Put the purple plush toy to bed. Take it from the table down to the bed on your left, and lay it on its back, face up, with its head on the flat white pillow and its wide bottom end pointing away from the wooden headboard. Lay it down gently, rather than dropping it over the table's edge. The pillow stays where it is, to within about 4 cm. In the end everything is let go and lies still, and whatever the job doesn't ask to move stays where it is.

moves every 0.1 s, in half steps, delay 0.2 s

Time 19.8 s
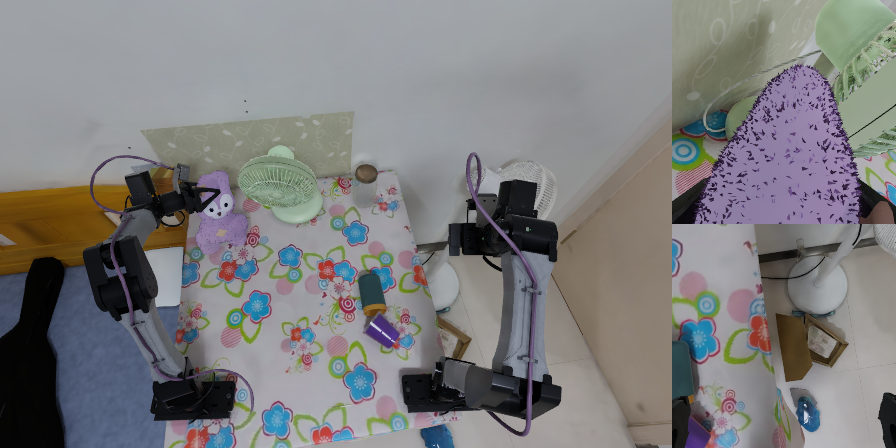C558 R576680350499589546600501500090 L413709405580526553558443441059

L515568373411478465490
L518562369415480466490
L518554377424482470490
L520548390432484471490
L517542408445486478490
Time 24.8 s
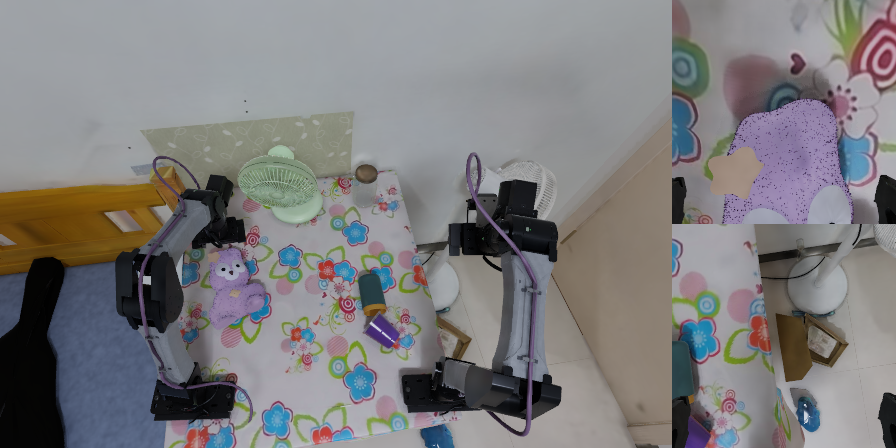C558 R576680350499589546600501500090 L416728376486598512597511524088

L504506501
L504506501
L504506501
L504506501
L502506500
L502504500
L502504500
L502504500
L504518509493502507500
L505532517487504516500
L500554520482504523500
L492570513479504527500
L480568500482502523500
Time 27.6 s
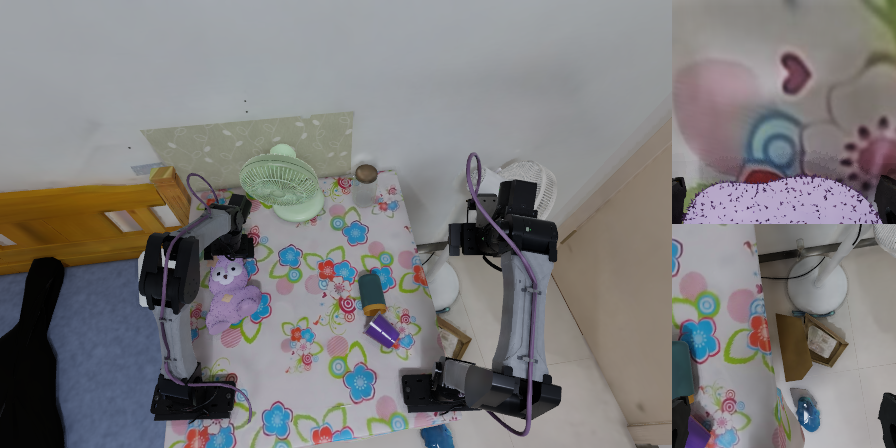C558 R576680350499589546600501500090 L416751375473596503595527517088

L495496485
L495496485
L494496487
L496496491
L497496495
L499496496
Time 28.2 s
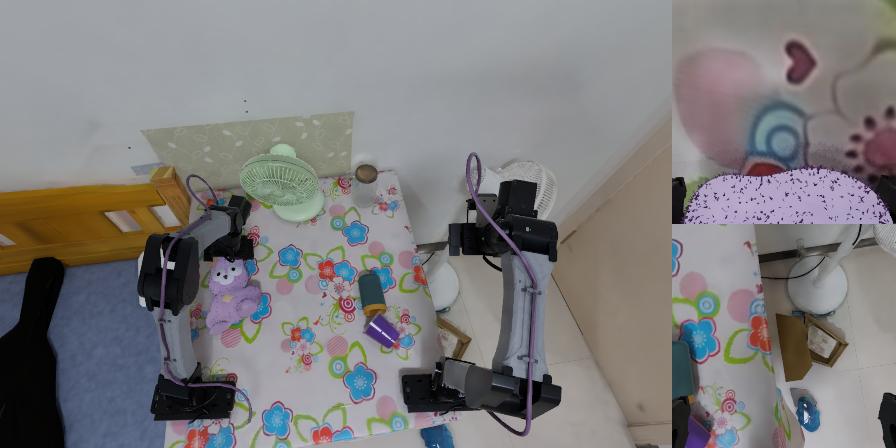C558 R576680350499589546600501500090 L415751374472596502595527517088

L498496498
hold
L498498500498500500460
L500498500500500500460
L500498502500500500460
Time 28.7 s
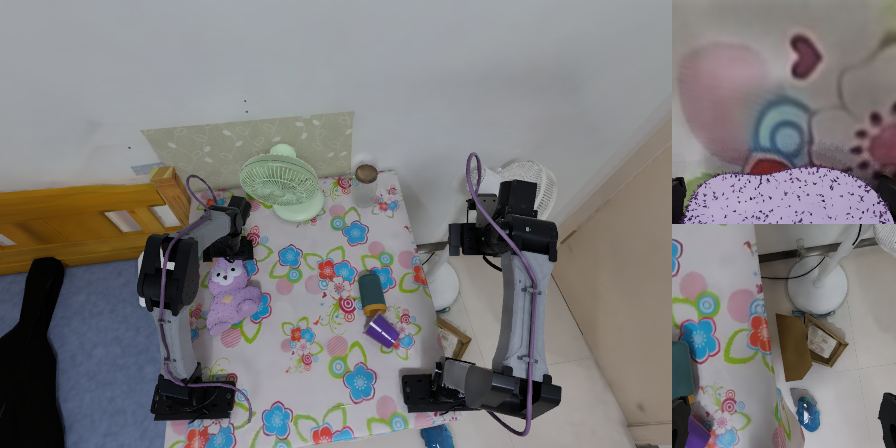C558 R576680350499589546600501500090 L415751373471596502594528518084

L500498502500500498460
L500498502500500498460
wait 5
L504498503
L504498503
L504500503
hold
hold
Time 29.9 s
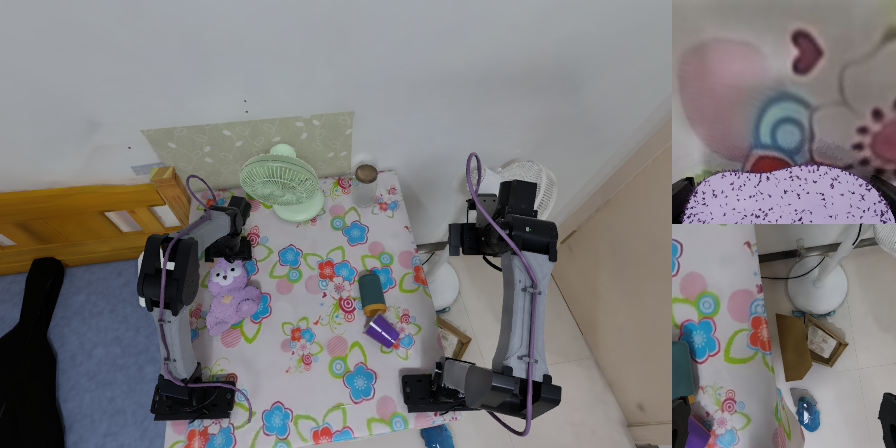C558 R576680350499589546600501500090 L415750373472596501594528517079

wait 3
L498482502
L496466501
L492456497
L489450494
L490468490
L490486490
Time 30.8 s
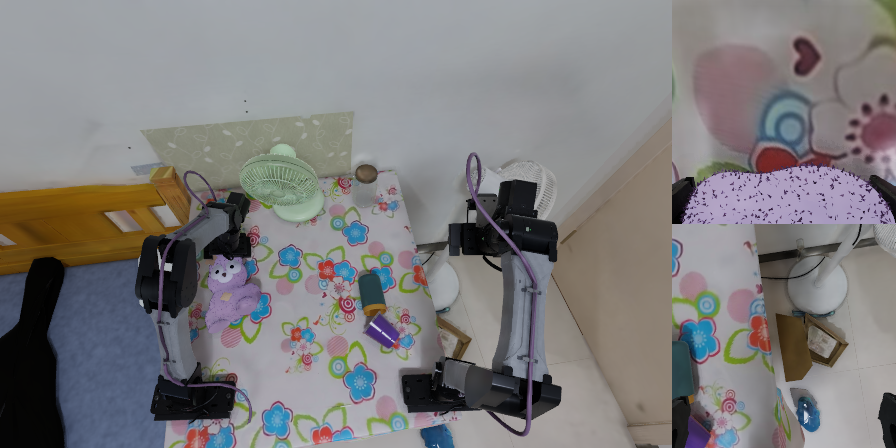C558 R576680350499589546600501500090 L415745374472596503595527518079

L490500490
L491504492
L491504494
L493504495
L496504497
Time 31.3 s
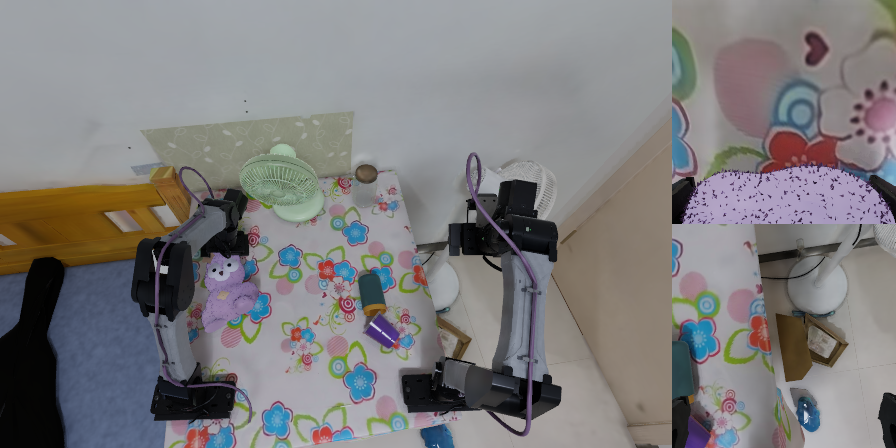C558 R576680350499589546600501500090 L415742373472596503595527517079

L498504498
L498504498
L500504498
L500504498
L500504498
L500504498
L500504498
L500504498
L500504498
L476490496496500501490
L454474494492498501490
L413460488480496498490
L386448487470494495490
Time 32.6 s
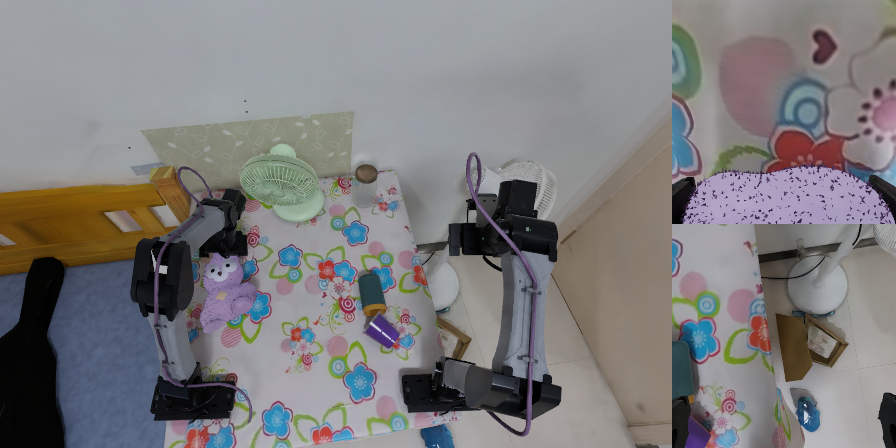C558 R576680350499589546600501500090 L412742372472596500595528517079

L364460475466494488490
L356486453457494482490
L360522432458494476490
L366540431466494474490
L375558441482496474490
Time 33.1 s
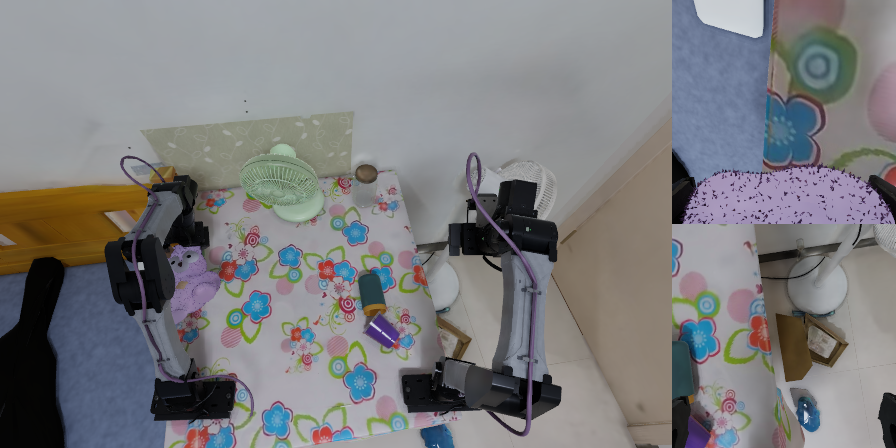C558 R576680350499589546600501500090 L382734370478596483594525524079

L378570455496496477490
L381588482511502484490
L384608501520506489490
L395622542527518497490
L401626575534526504490
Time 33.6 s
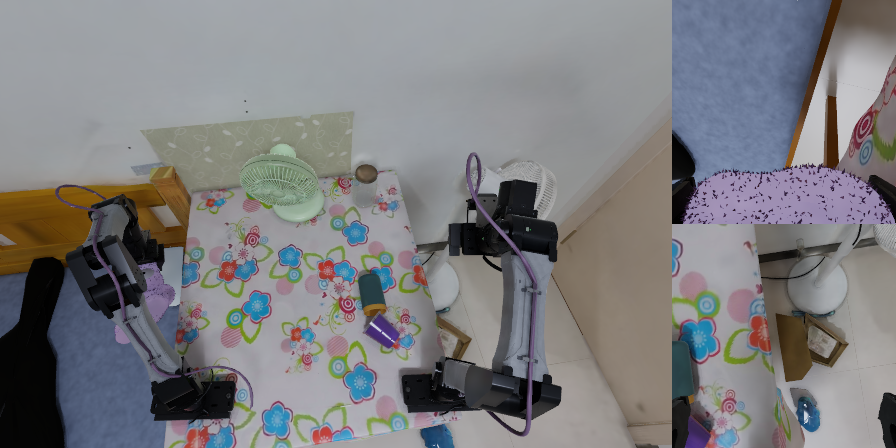C558 R576680350499589546600501500090 L354746358491597478594516532079

L416622615538534513490
L423610643543538520490
L435600665546540525490
L446596671546542527490
L466604663542540524490
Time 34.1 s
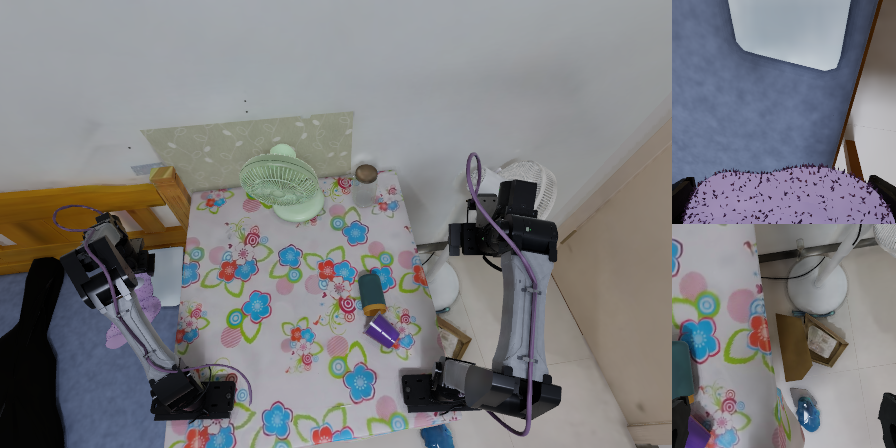C558 R576680350499589546600501500090 L338770371485599496597516520079

L478610653536538523490
L486612619531530520490
L489608594525522517490
L492592564520516512490
L491580551517510509490
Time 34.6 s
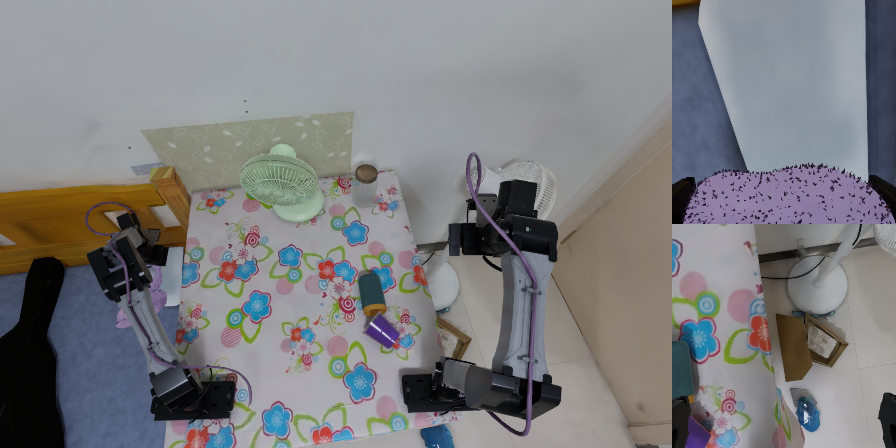C558 R576680350499589546600501500090 L335791391476596514597524504078

L492564543517508507490
L495554540515506507490
L498546532513504506490
L499544528511504504490
L501538527509504504490
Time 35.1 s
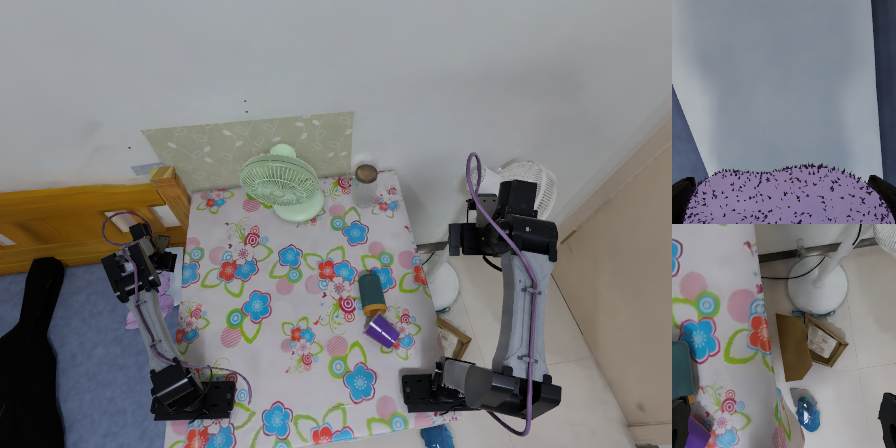C558 R576680350499589546600501500090 L334806395474595519596526501078

L502534525509504504490
L502528523509504504490
L504526523509504504490
L502520523509504504490
L502514525508504503490
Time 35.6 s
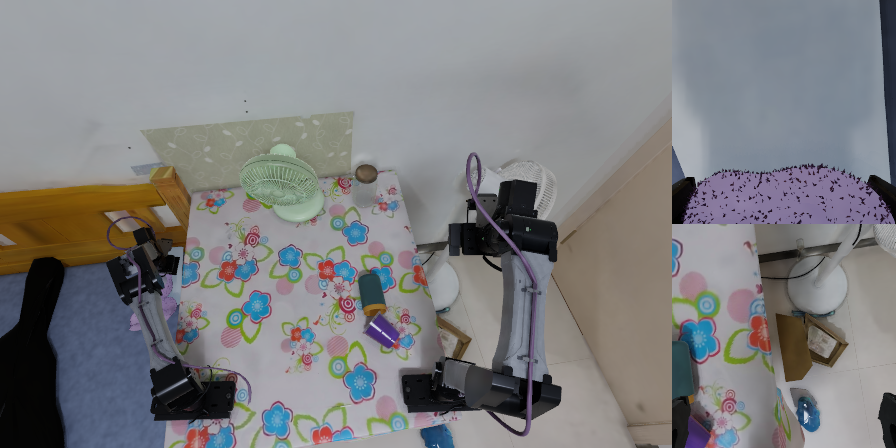C558 R576680350499589546600501500090 L334812395473594519596527501078

L502510523508504503490
L504508523508504501490
L507508520506504501490
L507510518506504501490
L505508515506504501490
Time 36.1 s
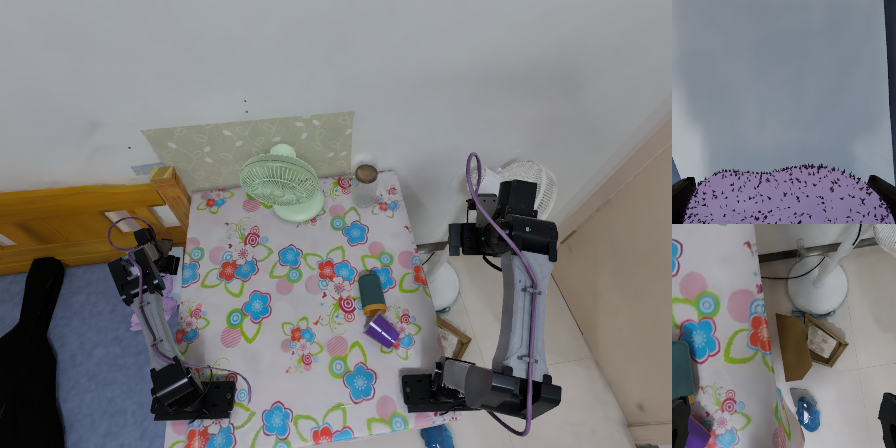C558 R576680350499589546600501500090 L333813396473594521596527501078

L504506511
L501502506
L497500504
hold
hold
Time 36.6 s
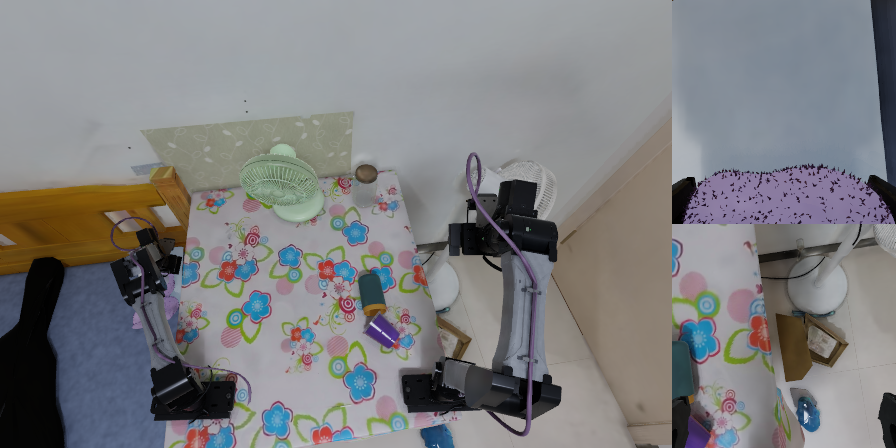C558 R576680350499589546600501500090 L334814398473593523596528500078

L500500498500498500514
hold
hold
L500502498500498500491
L500502498498500500491
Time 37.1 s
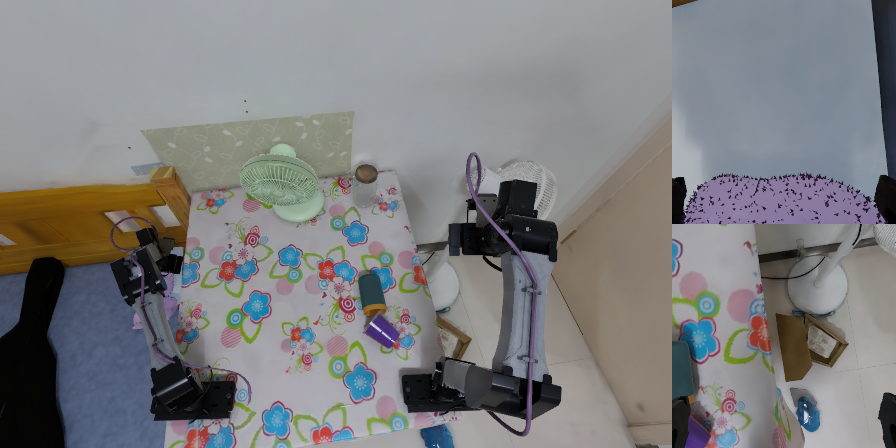C558 R576680350499589546600501500090 L334814398473593524596528500088

L501502496498500500494
hold
hold
hold
L500502498498500500509
L500502498500500500509
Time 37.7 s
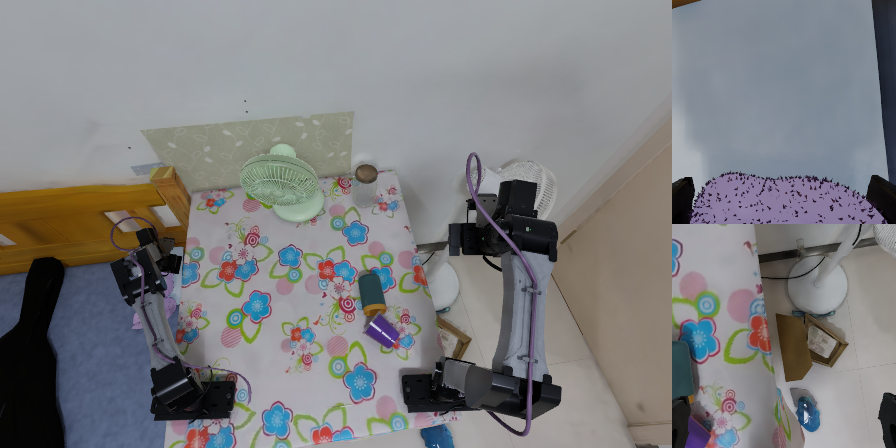C558 R576680350499589546600501500090 L334814398473593524596528500080

L500500498500500500506
hold
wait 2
L504480503
L507460505
L503416496
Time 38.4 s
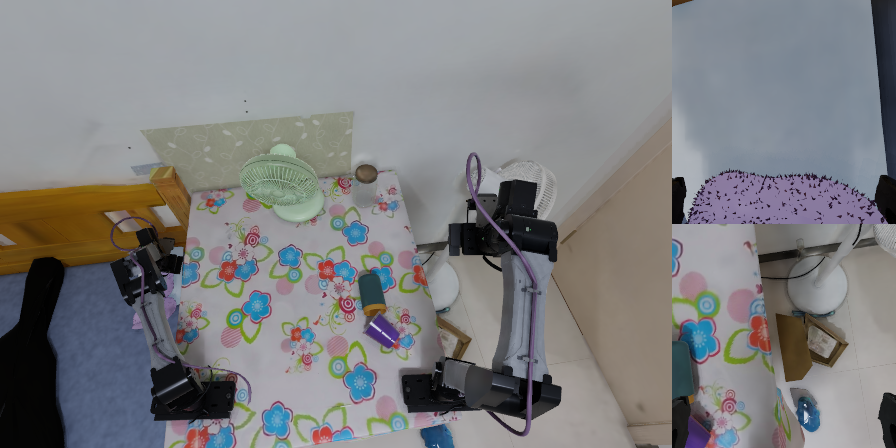C558 R576680350499589546600501500090 L334815398473593523596528500088

L493368495
L478324500508500503500
L462302509513500506500
L464328506513500506500
L472366489508500503500
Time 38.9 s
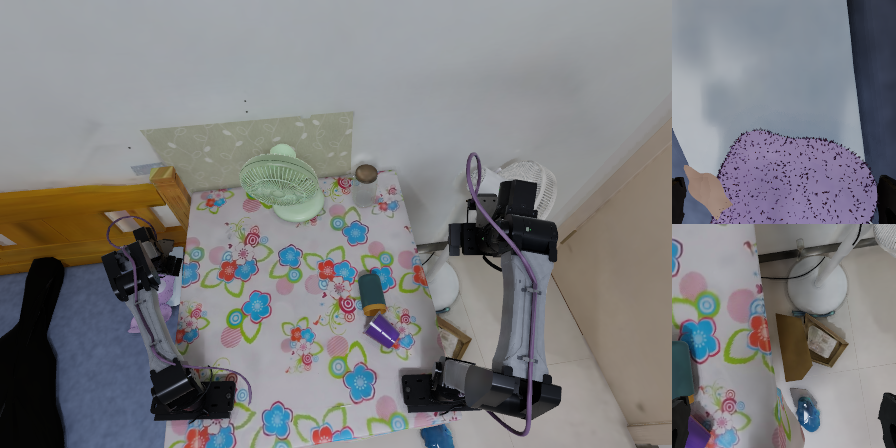C558 R576680350499589546600501500090 L337799393474594520596527499088

L485424483
L494460487
L499476494
L496474499
L496472501
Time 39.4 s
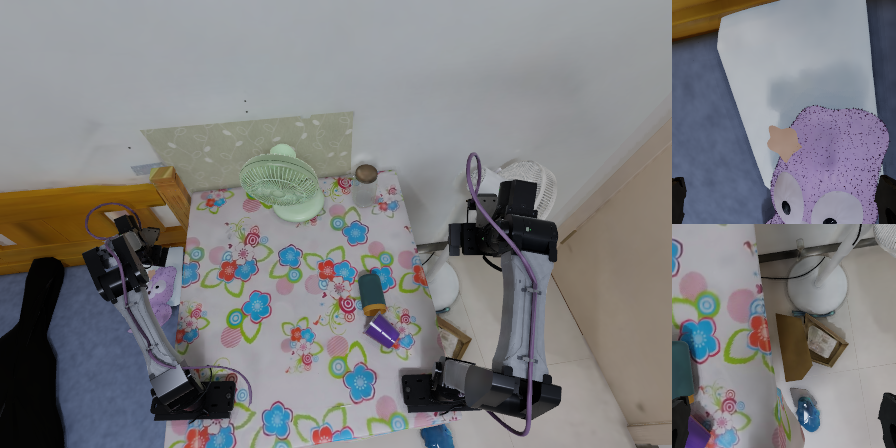C558 R576680350499589546600501500090 L333786392472594522596528500088

L493472503
L493472503
L491470506
L493476507
L495488503
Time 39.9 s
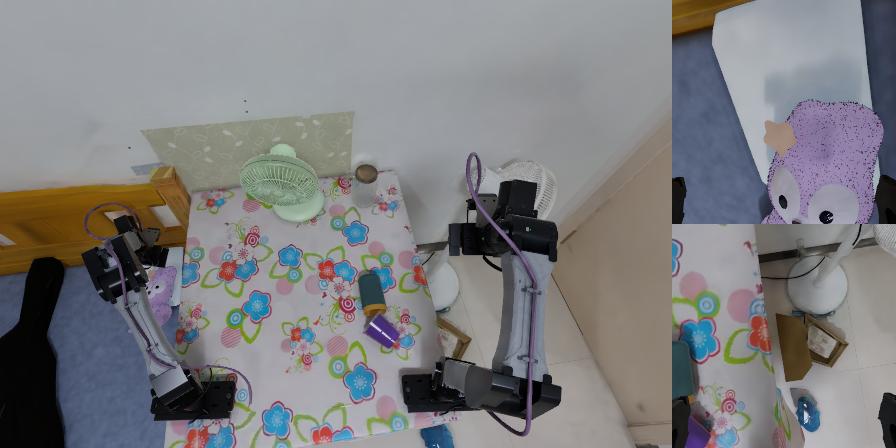C558 R576680350499589546600501500090 L333784391473594522596528499088

hold
L502508498
L502508498
L502508498
L502508498
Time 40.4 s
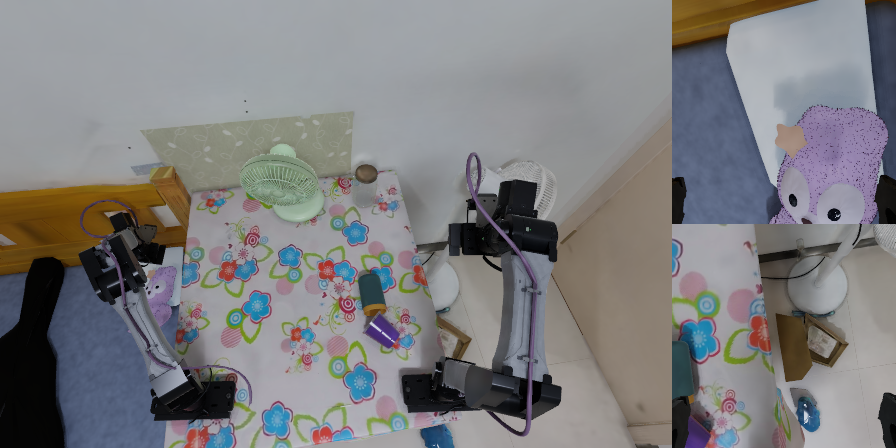C558 R576680350499589546600501500090 L333781392473593524596528500088

L502508498
L502508498
L500506498
L500506498
L500506498
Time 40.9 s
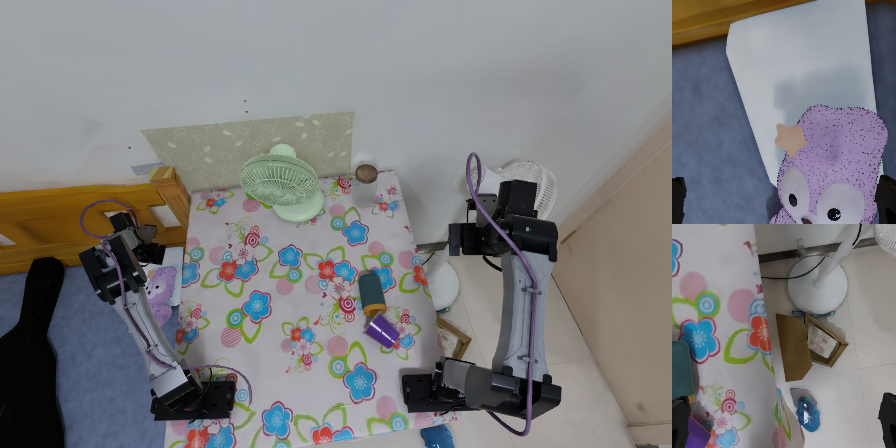C558 R576680350499589546600501500090 L333781392473593524596528500088

L500506498
L500506498
L500506498
L500506498
L502506498
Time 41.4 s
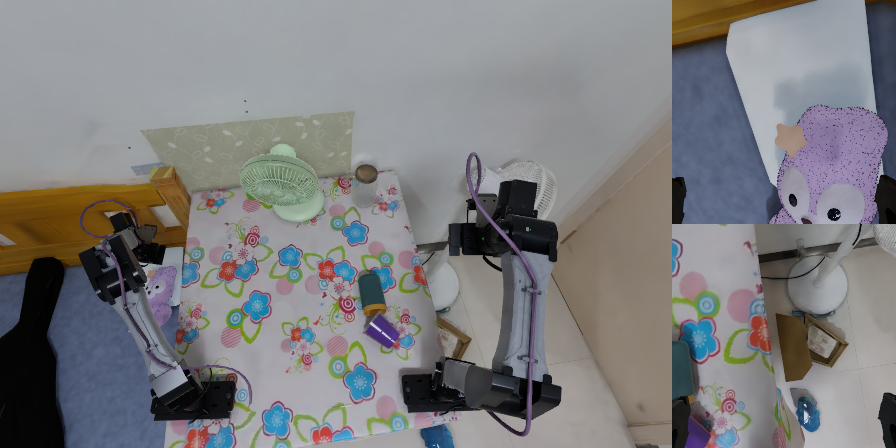C558 R576680350499589546600501500090 L333781392473593524596528500088

L500506498
L500506498
L500506498
L502506498
L500506498
done
